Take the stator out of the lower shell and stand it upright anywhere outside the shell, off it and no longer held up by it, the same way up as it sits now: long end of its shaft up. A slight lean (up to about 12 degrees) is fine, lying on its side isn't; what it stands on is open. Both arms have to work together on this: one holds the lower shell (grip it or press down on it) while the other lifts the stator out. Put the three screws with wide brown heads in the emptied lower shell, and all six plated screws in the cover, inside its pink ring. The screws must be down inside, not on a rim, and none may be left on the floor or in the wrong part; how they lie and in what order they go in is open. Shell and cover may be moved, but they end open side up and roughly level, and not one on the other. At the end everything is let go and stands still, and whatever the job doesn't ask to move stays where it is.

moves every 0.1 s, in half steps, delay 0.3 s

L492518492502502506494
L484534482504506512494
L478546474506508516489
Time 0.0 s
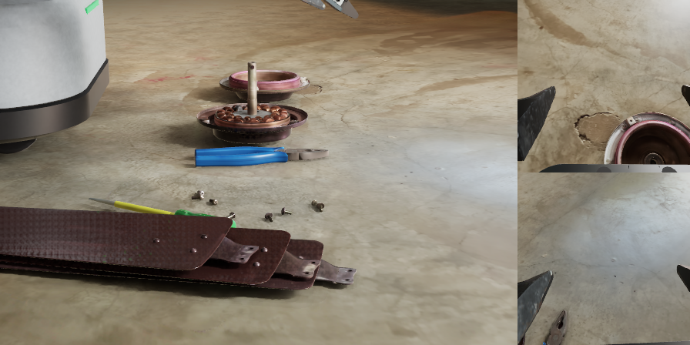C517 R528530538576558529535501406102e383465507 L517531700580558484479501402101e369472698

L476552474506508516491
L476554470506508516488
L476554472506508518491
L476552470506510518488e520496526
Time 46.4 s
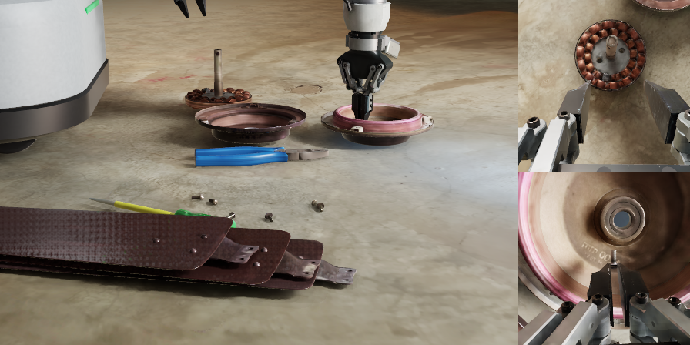C517 R542584590499600500580501440007e500435555 L467543652532590472435500424045e428423746

hold
hold
hold
hold
hold
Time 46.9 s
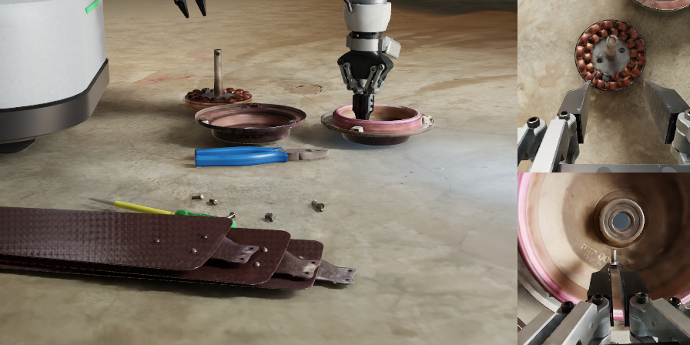C517 R542584590499600500580501440007e500436555 L467543652532590472435500424045e428423746

R500498500500502500514
R500498500500502500511
R500474500500506500508
R502450498500512500500
R492436488500516500500
R478438478500520500500
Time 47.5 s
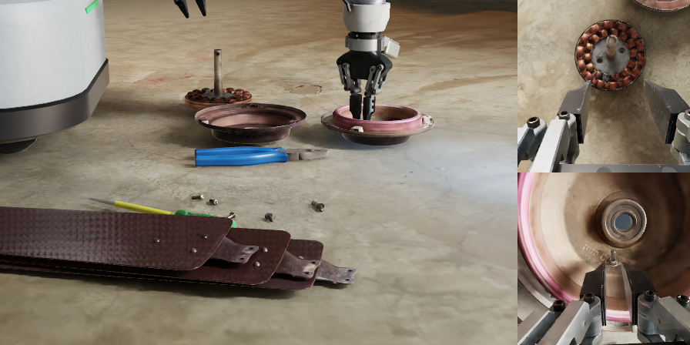C517 R541584590499600500579501439016e501434554 L467543652532590472435500424045e428423746

R459464463502518502500
R451488457502516502500
R447500451500516502507e497474460
R449500453500516502507e498472468
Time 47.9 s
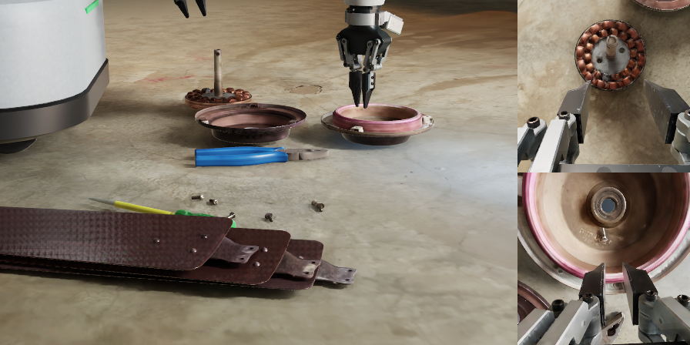C517 R540573586500600500571500430016e503425545 L467543652532590472435500424045e428423746

R455500447500516500505
R453504443500518500500
R449506447500516502500
R451506449500516502500e491488464
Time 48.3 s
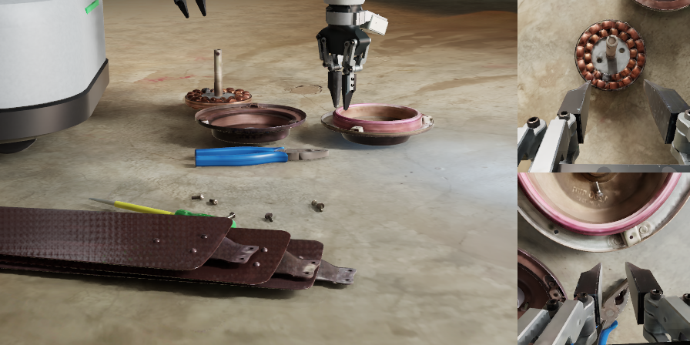C517 R531573577500600501562500422022e502421536 L467543652532590472435500424045e428423746

R453506447500518502500e489488466
R453506445498516500500
R453506445498516500500
R449508449500518502500
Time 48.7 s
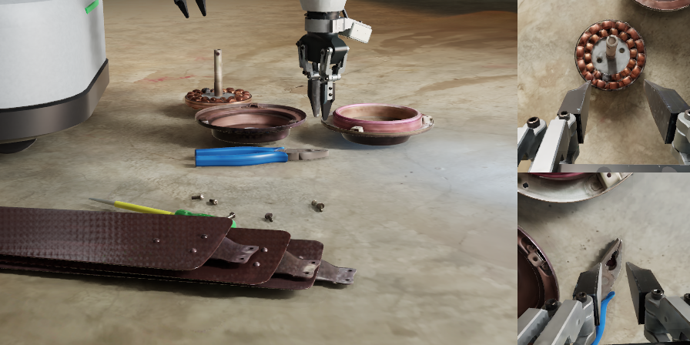C517 R521574566500600501552501414022e499419526 L467543652532590472435500424045e428423746

R449508447500518502500
R449508445500518502500
R451508447500518502500
R451508447500518502500
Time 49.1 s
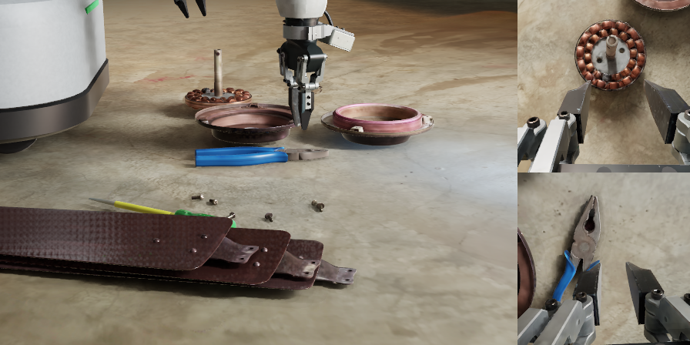C517 R513575555500600500541500409022e495418518 L467543652532590472435500424045e428423746

R449508447500516500500e461508445
R449508445500516500500e457508445
R449510449500518502500
R455508451500518502500
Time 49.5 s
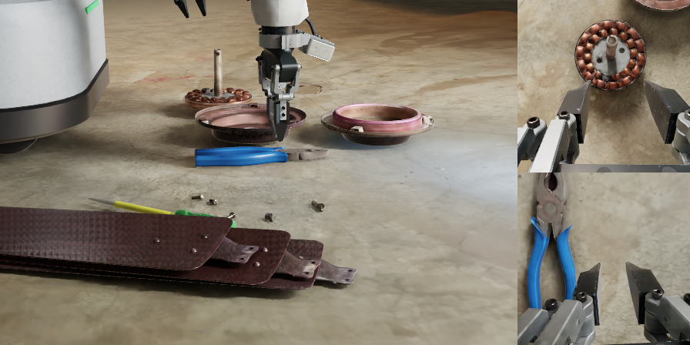C517 R504577544500600500530500404022e490418509 L467543652532590472435500424045e428423746

R453508449500518502500
R449508447500518500500
R449508447500518500500e455504457
R451508449500518502500e455504459
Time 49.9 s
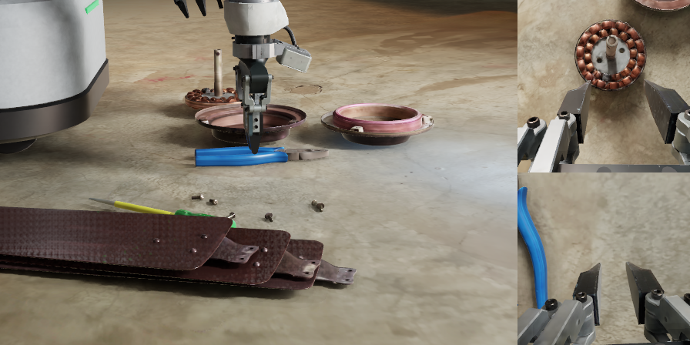C517 R495579533500600500518500402022e482419500 L467543652532590472435500424045e428423746

R472504470500512502500
R480508480500508500500
R480512478500510500500
R472514470500510500500
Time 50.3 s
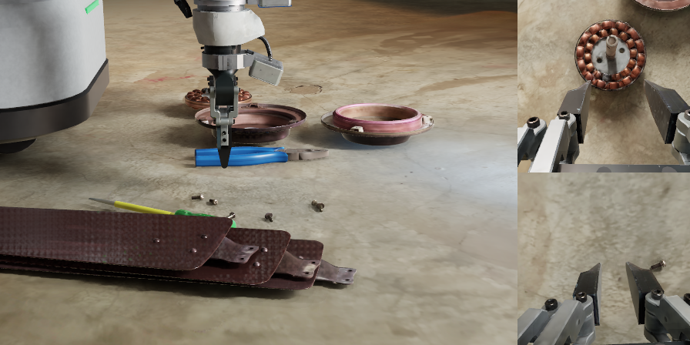C517 R485580523499600500506500400022e475420492 L467543652532590472435500424045e428423746

R482510476500508500500
R486510480500506500500
R490512486500506500500
R490512486498506500500
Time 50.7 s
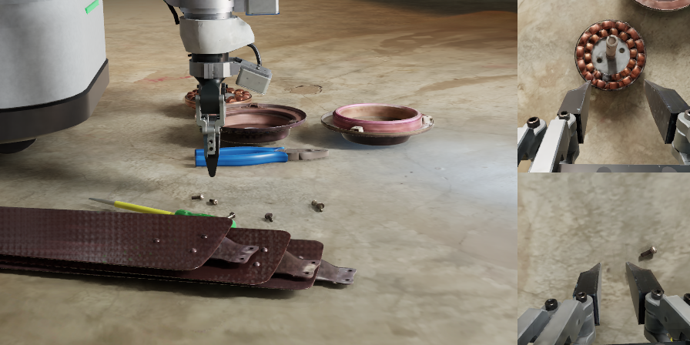C517 R481582519500600501500501400022e472421490 L467543652532590472435500424045e428423746

R492510488
R494508490500504500500
R494510490500506500500
R496510490
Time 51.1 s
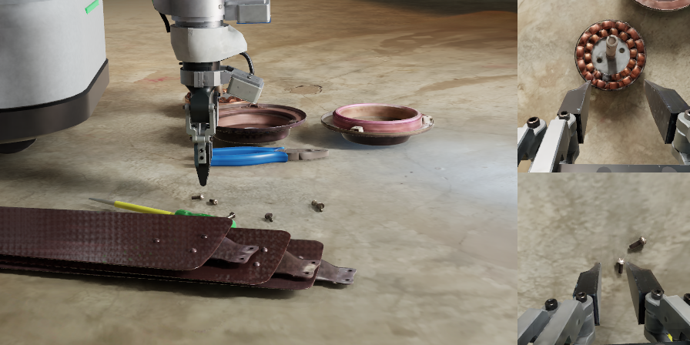C517 R479585516500600500497500400022e471422490 L467543652532590472435500424045e428423746

R498504494
hold
hold
hold
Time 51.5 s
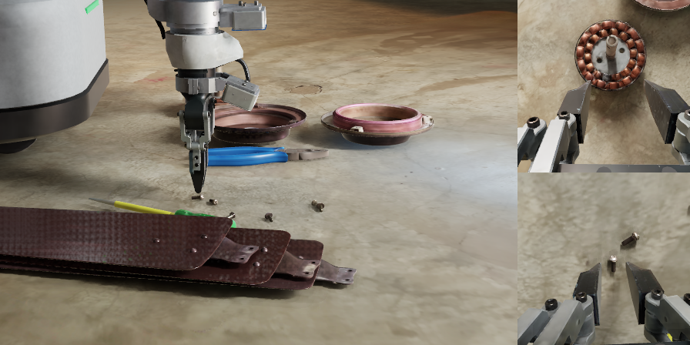C517 R478586515500600500495500400022e470424490 L467543652532590472435500424045e428423746

R498504502
R494508504
R492510504
R496512504
R500514502
R500508500500500500493
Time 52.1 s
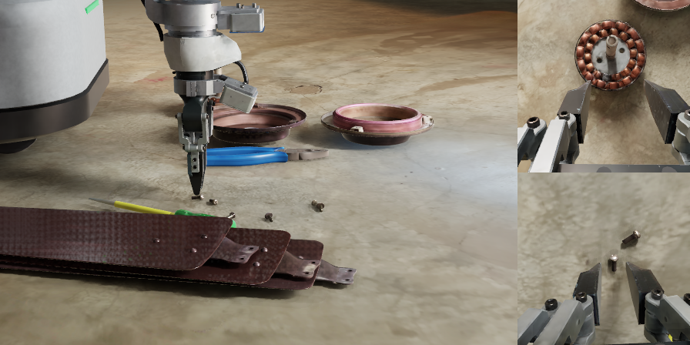C517 R477587515500600500494500400022e470424490 L467543652532590472435500424045e428423746

R500504500500500500493
R500502500500500500493
hold
R500500500500500500484
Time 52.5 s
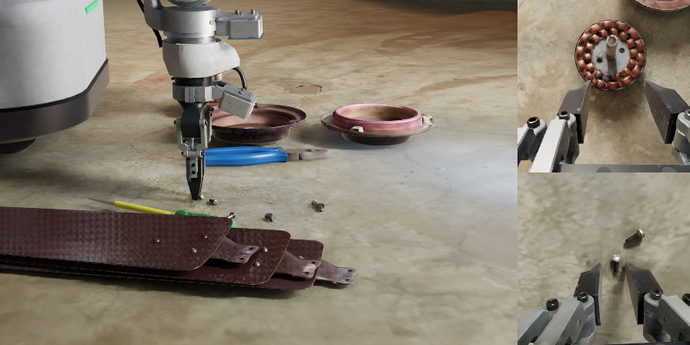C517 R477589515500600500494500400020e471426491 L467543652532590472435500424045e428423746

R500500502500500500485
R500500502500500500492
hold
hold
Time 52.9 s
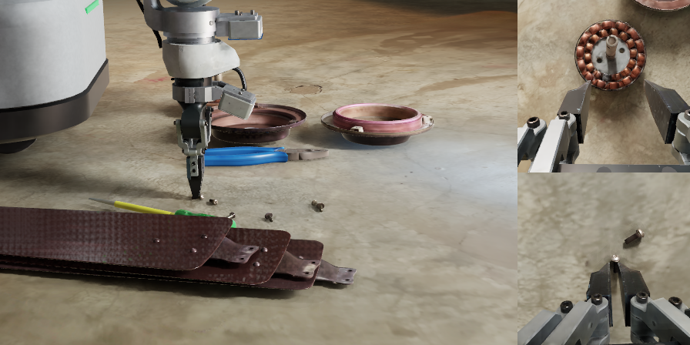C517 R477589515500600500494500400006e471426491 L467543652532590472435500424045e428423746

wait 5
R506478504500494500497
R510454508500486500497
R530442528502480500497
R541442547502476502497
R551452553502476500497
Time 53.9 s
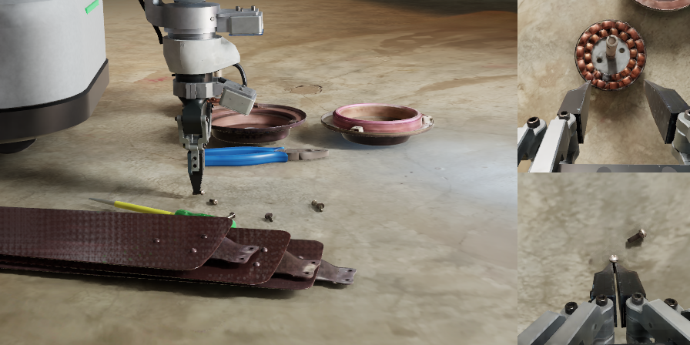C517 R477587516500600500498500400004e471424491 L467543652532590472435500424045e428423746

R547462549500480498497e512484506
R543474545500480500497e514494510
R547480553502480500497
R555488553500480498497
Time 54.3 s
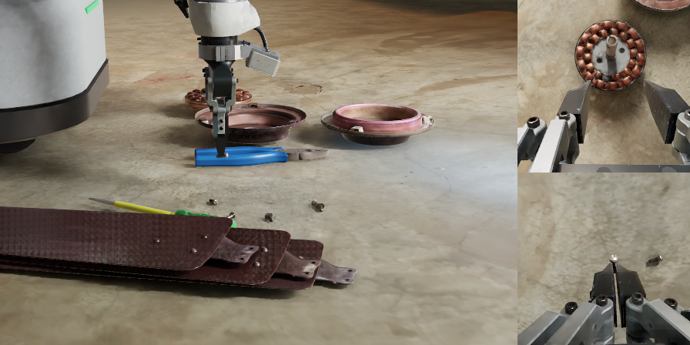C517 R486576524500600500513500401004e474417491 L467543652532590472435500424045e428423746

R555494549500480498497
R553498547500480500497
R555498547500480500497
R557498549500480498497e527510536
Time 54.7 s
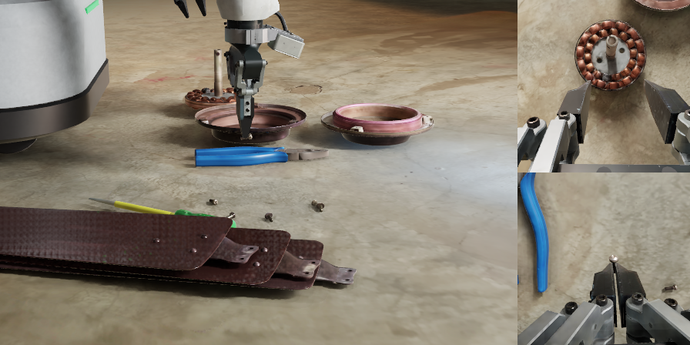C517 R494573535499600501527501404004e479417496 L467543652532590472435500424045e428423746

R555498547500480498497e527510536
R551500547500482500497
R551500547498480500497
R557500547498480498497
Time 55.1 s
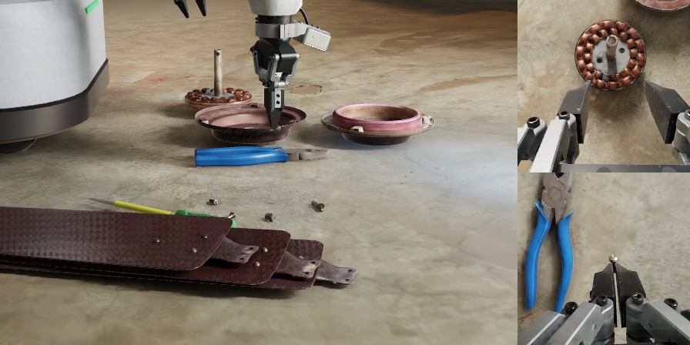C517 R505573546499600501541501409004e486418504 L467543652532590472435500424045e428423746

R557498547500480498497
R557498545500482498497
R557498545500482498497
R557498547500480498497e535492573
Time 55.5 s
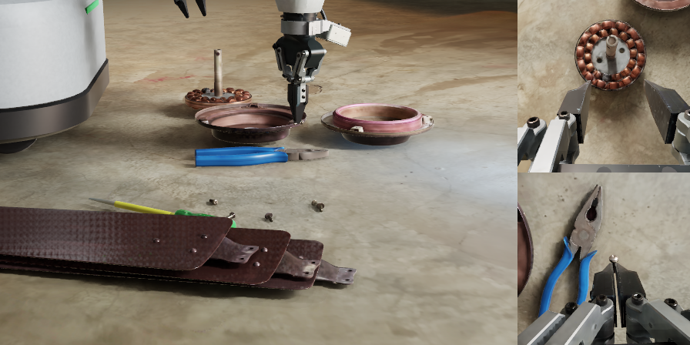C517 R514573556499600500554501416004e493420514 L467543652532590472435500424045e428423746

R557498545498480498497e535490579
R559498541498480498497
R557500539498482498497
R557500539498482498497
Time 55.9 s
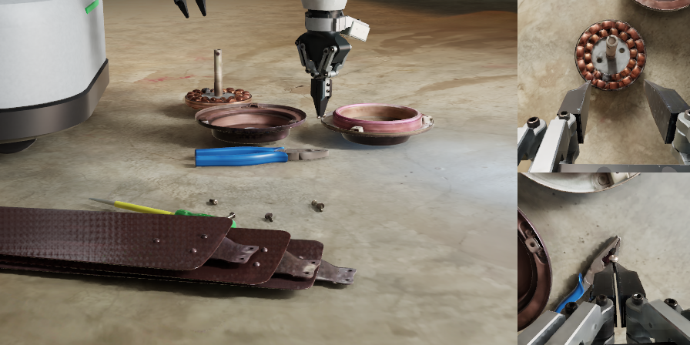C517 R524573568499600501565502424004e499420526 L467543652532590472435500424045e428423746

R553500543498480500497e515504572
R553502541498480500497e513508572
R557502537498482498497
R540502517498490498497
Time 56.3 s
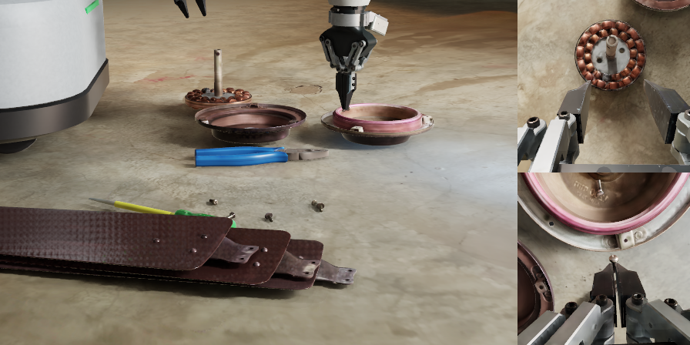C517 R534573578499600501576502434004e503421539 L467543652532590472435500424045e428423746

R524518506
R518530506498496500497
R518532510
R516520504
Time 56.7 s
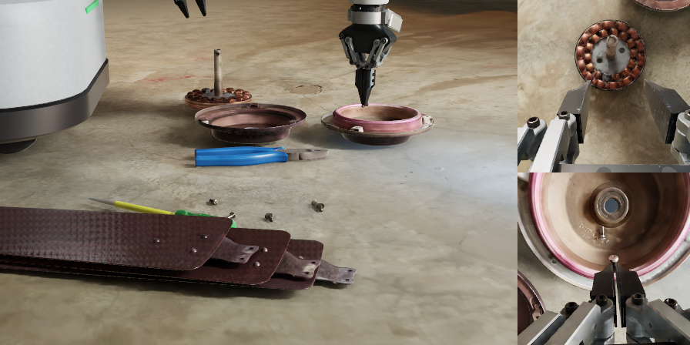C517 R542574586499600501582501443004e504423550 L467543652532590472435500424045e428423746

R512518494
R506518492
R502518494
R502516496
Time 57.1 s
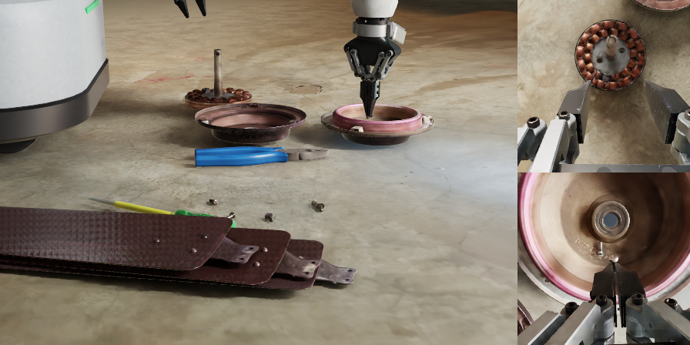C517 R545579588499600501583501444004e502429555 L467543652532590472435500424045e428423746

R502514496
R502516494
R502516496
R502508496
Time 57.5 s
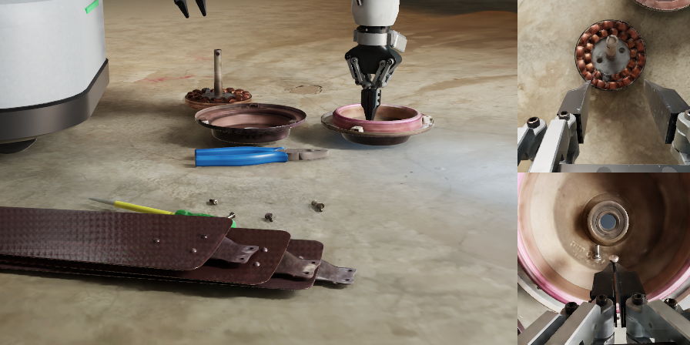C517 R545582588499600501583501444004e501433557 L467543652532590472435500424045e428423746

R502502496
R504500496
R504500496
R502500496
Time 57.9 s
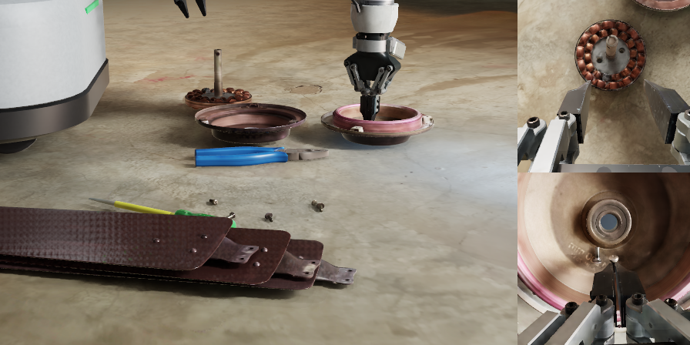C517 R544585588499600501583501444004e500435558 L467543652532590472435500424045e428423746

R500500496
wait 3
R502498498500498500514
R500498498500498500514
R502474498500494500511
R502450500500488500500
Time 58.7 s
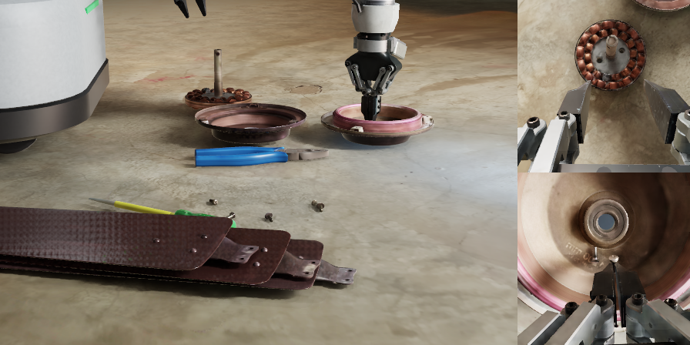C517 R545585588499600500583501444004e501435557 L467543652532590472435500424045e428423746

R494436486500482498500
R478438474500478500500
R459466455500478502505
R451490451500480502505e501470446
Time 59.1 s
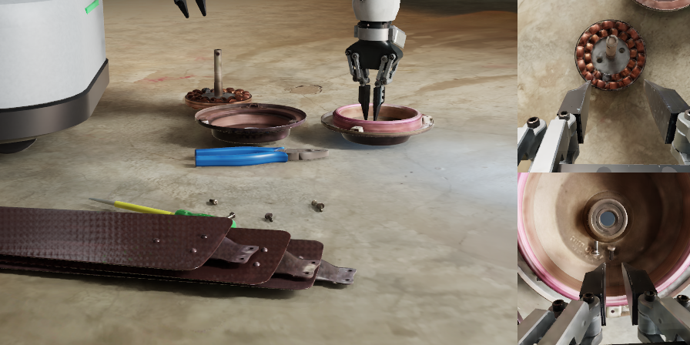C517 R545578587500600500586500450016e503429555 L467543652532590472435500424045e428423746

R445504443498482502507e497484446
R447504451500484502500
R451504451502482502500
R453506445500482502500
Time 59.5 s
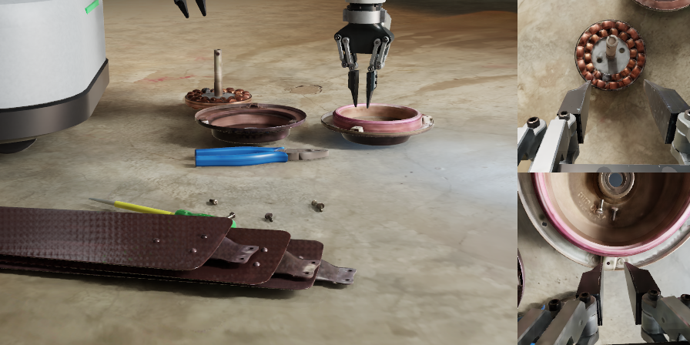C517 R539572578500600500593500463020e504418547 L467543652532590472435500424045e428423746

R453506441500482500500
R453506447500482500500
R451506443498484502500
R453508447500482502500e489496458
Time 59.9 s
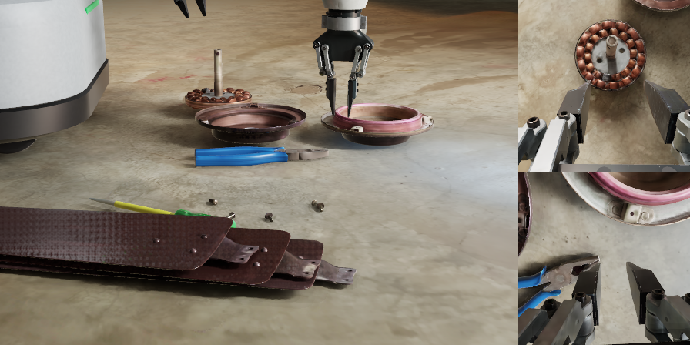C517 R530573568500600500597500476023e504415539 L467543652532590472435500424045e428423746

R453506445500482500500e487498454
R451508447500484502500
R447508449500482502500
R455506445500482500500
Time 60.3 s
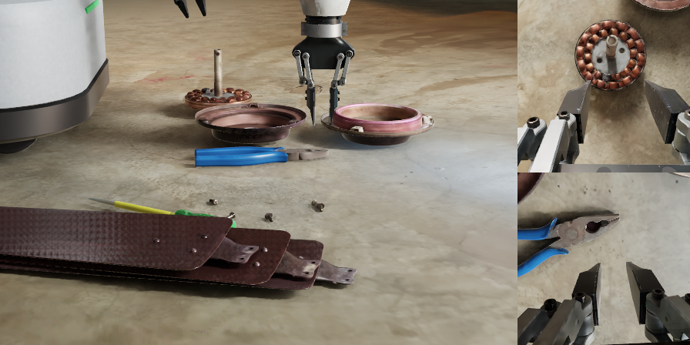C517 R521575556500600500599499489023e502413532 L467543652532590472435500424045e428423746

R453506443500484502500
R453508445500484502500
R455508445500482500500e487500466
R453506443500482500500e485502464
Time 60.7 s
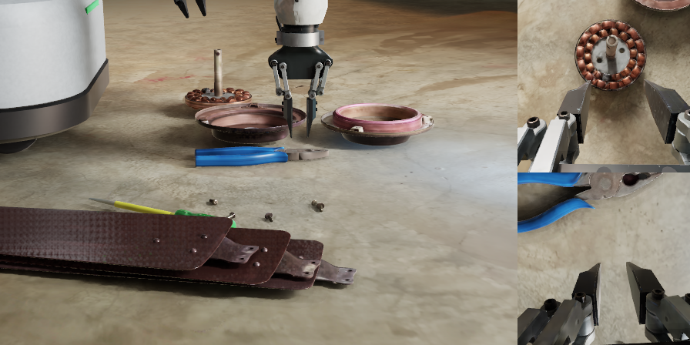C517 R512576546500600500600500502023e500413526 L467543652532590472435500424045e428423746

R451508445500484502500
R449508445500484502500
R451508445500484502500
R449508443498482502500
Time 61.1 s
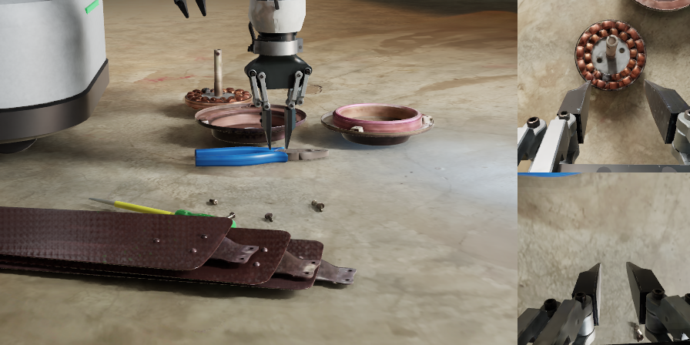C517 R503578535501600500599499515023e498412521 L467543652532590472435500424045e428423746

R451510445498482500500
R451508447500484502500e484508472
R467506463500490502500e486506476
R476510472500494500500
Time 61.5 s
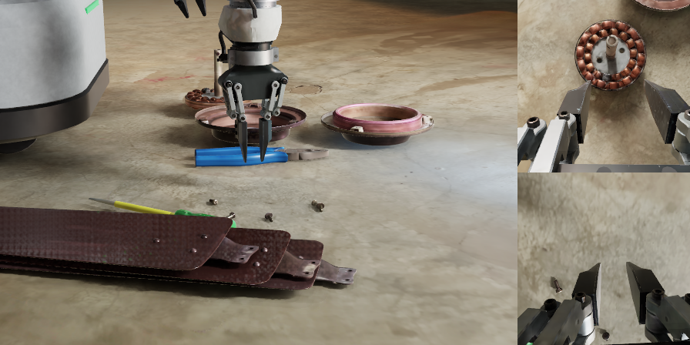C517 R495579524501600500596499528023e496413517 L467543652532590472435500424045e428423746

R478514476500490500500
R473514466498490502500
R480510474500494502500
R488510482500494500500e488510484
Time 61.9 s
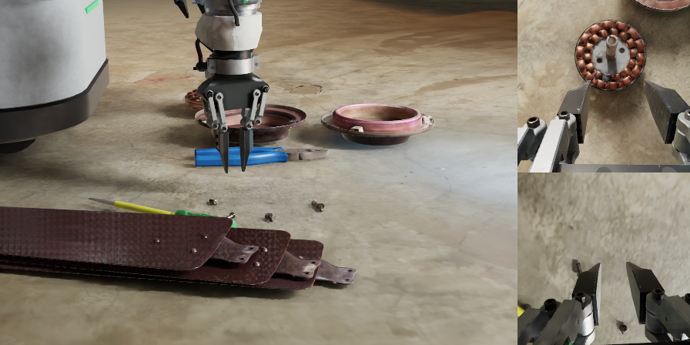C517 R489581517500600500593499536023e494415514 L467543652532590472435500424045e428423746

R490512484e488512484
R490512488500496500500
R492510490
R494510490500496500500
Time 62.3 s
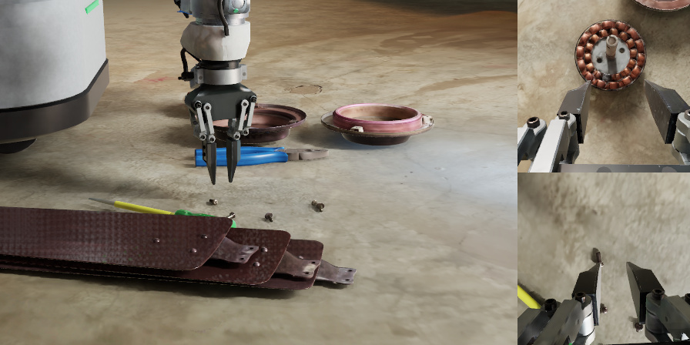C517 R485583513500600500591500541023e493417512 L467543652532590472435500424045e428423746

R492510490
R492510490500496500500
R494506494
R496502496
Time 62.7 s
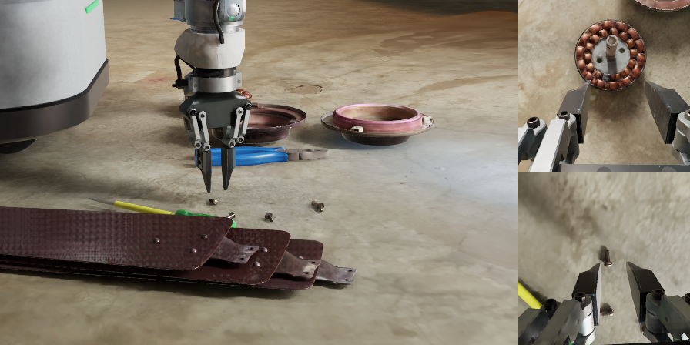C517 R483585511500600500590500543023e492419512 L467543652532590472435500424045e428423746

hold
hold
R500506498
R500512498
